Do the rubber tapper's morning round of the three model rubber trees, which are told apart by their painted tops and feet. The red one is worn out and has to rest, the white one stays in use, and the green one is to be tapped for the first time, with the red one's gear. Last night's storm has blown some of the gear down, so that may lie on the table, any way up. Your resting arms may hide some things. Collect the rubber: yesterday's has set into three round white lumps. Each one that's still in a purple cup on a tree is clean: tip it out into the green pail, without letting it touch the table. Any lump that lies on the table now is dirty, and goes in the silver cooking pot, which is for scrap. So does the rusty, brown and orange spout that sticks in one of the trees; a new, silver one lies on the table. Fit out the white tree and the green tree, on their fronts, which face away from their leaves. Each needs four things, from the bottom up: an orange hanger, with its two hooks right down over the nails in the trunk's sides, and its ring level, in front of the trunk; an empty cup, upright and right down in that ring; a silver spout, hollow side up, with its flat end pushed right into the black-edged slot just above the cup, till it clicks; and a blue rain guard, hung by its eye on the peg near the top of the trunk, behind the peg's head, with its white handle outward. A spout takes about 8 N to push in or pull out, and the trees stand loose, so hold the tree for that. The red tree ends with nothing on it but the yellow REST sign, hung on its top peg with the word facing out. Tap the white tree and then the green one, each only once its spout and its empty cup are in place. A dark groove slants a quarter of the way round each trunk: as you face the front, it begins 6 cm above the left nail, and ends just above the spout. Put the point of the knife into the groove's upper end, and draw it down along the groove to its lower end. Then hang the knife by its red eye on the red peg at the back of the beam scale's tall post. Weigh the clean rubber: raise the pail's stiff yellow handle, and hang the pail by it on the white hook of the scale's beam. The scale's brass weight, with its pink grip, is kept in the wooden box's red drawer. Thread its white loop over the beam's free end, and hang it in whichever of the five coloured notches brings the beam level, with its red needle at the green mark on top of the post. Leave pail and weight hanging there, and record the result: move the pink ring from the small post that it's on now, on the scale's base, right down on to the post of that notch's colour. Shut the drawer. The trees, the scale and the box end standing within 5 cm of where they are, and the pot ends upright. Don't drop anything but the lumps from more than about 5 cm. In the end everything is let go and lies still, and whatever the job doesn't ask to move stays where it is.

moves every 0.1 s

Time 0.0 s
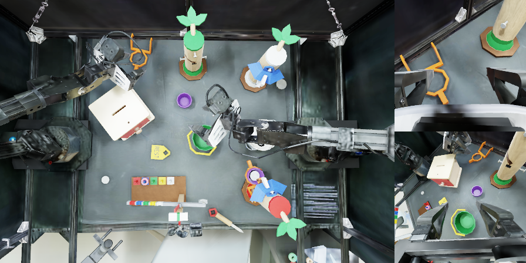C586 R501670275429564529558530576070 L450683323557561555428507569071

R507500503498504500500
R514499507495507500500
R530494513489516500500
R542491519485523500500
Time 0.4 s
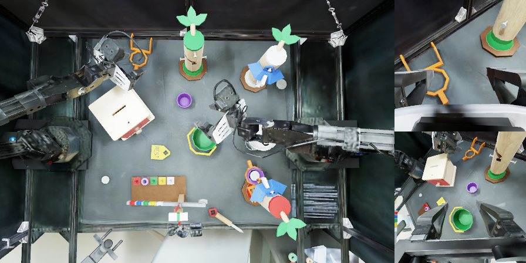C586 R508671278434568532567534566070 L450683323557561555428507569071

R557489523481531501500
R566490524477536501500
R572490524476538501500
R574492523477539501500
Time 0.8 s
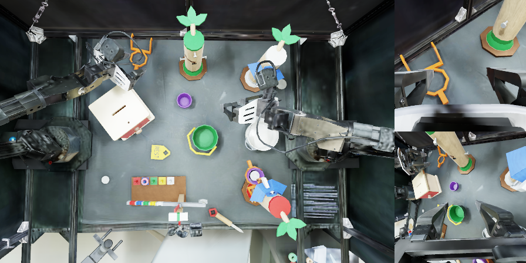C586 R531667286450577539586546521070 L450683323557561555428507569071

R574493522478540502500
R573494520478540502500
R571497519480541503500
R570498518481542503500
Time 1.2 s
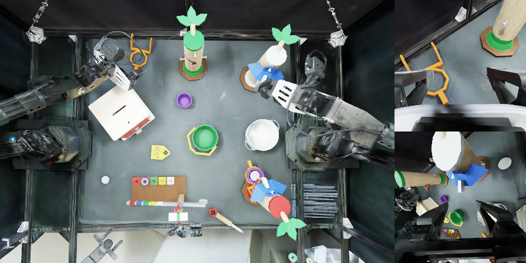C586 R557665293467586539581547465070 L450683323557561555428507569071

R564505518482542502500
R560510520482542501500
R549519521483538500500
R540527522483535499500
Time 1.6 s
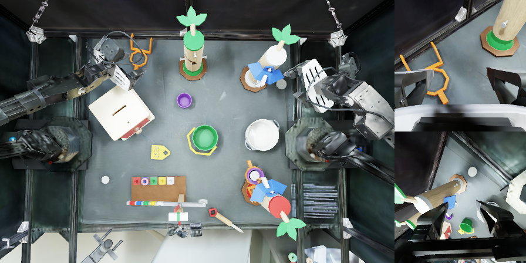C586 R577669301485593533552536423070 L450684323557561555428506569071

R529544521481531497500
R523558521479528496500
R515562518480523497500
R511560516481520497500
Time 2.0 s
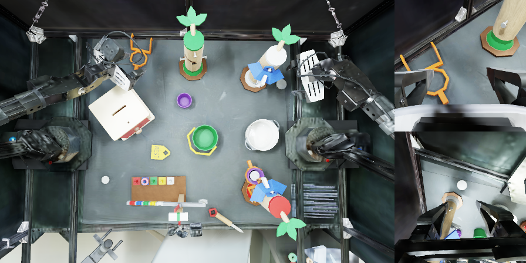C586 R584687308497599513525513404070 L450684323557561555428507569071

R506549512485516498500
R503538510489513499500
R500523509494508500500
R499514507497505500500
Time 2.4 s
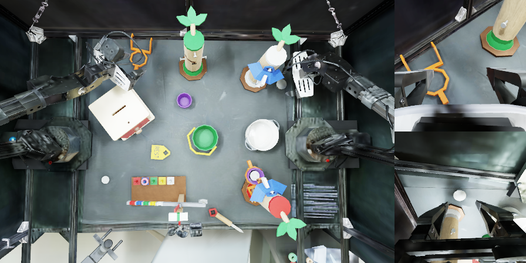C586 R586700309501600499512499401070 L450684323557561555428507569071

R498505506499504500500
R498501504
R498498505
R498498505
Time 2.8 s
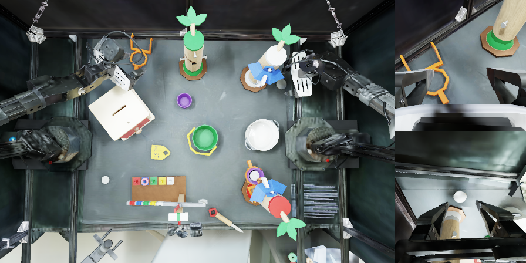C586 R586701310501600498510498401070 L450684323557561555428507569071

R498498505
R498498505
R498498505
R498498504
R498498504
R498498504
R498498504
R498498504
R498498504
R498497505
R498498504
R498498503
R499498503
R499498503
R499499503
R499498503
R499499502
R498498503
R499499502
R499498502
R499499502
R500507499499498500500
R501516498499496500500
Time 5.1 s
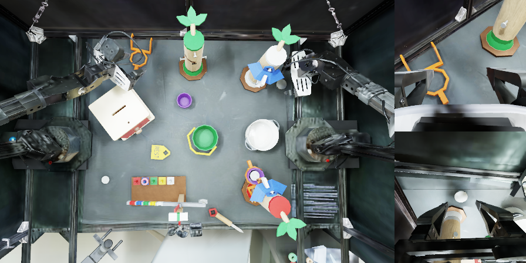C586 R586703310501600498511498401070 L450684323557561555428507569071

R501523497499494500500
R502527496499494500500
R501522498500496501500
R500517500
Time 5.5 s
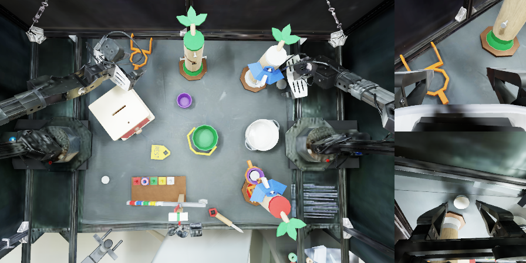C586 R586710311500600499518499402070 L450684323557561555428507569071

R500509499
R500505498
R501503496
R501502496
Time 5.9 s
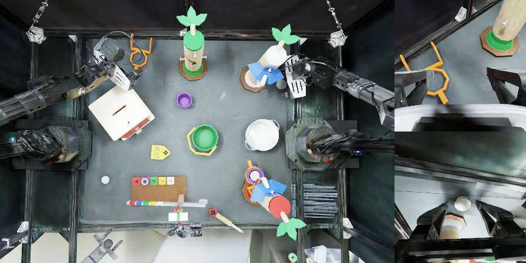C586 R586712311500600499518499402070 L450684323557561555428507569071

R501502496
R501501497
R501501497
R501501497
R501501497
R501501497
R501501497
R502502497
R502502497
R501501498
R501501498
R501502497
R501501497
R501502497
R501501497
R501501498
R501501498
R501501498
R501501497
R501501498
R501501498
hold
R500500499500500500460
R500499500500500500460
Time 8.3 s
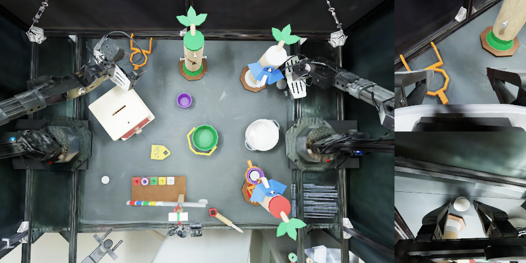C586 R586712310500600498518499402047 L450684323557561555428507569071

R500500500500500500469
R499499501500500500489
R499499500500500500490
R499499501500500500490
R499500501501500500490
hold
R499496502
R498492504502500500490
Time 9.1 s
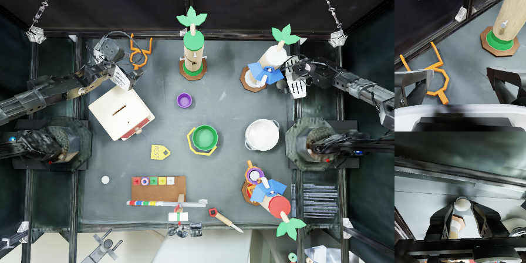C586 R586712310500600498518498402036 L450684323557561555428507569071

R498481504
R497469506
R498468500502498501490
R499471493502496501490
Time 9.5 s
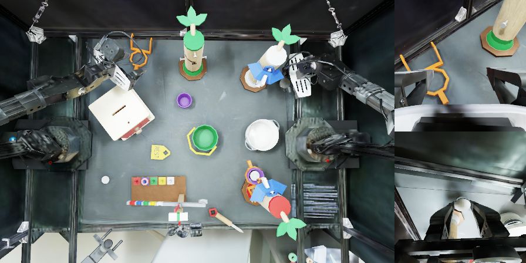C586 R586704310500600499519499402036 L450684323557561555428507569071

R502470481502492500490
R503468470503488500490
R501471460502483500490
R498475455501480500490
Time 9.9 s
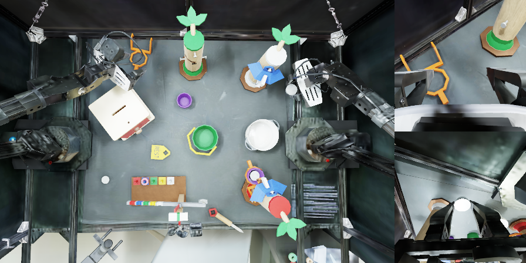C586 R587693299500600502533502406036 L450684323557561555428507569071

R487481454499473499490
R478485454499467499490
R468488456499462500490
R463488458499460500490
